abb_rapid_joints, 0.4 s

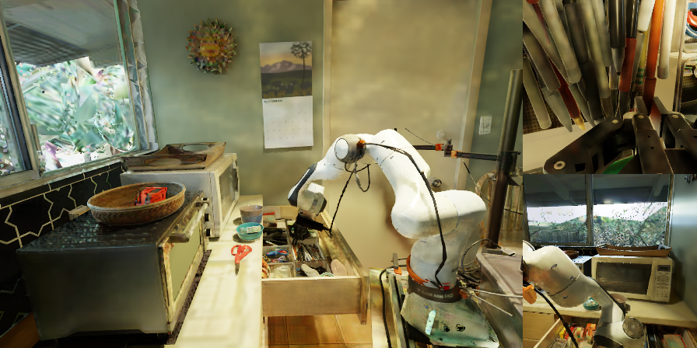R joints -53 49 9 -99 32 153 -6, 516 -448 68, 34 13 -93, 87 32 37, 12. Camera 196 762 740, 37 -90 -22, -93 -37 -4
MoveAbsJ [-52.5,49.2,9.3,-99.0,32.2,153.2,-6.2], vmax, fine, tool0;
g_MoveTo 11.8;

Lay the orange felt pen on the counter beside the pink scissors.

MoveAbsJ [-52.5,50.0,9.3,-98.4,32.0,153.1,-6.6], vmax, fine, tool0;
g_MoveTo 0.1;
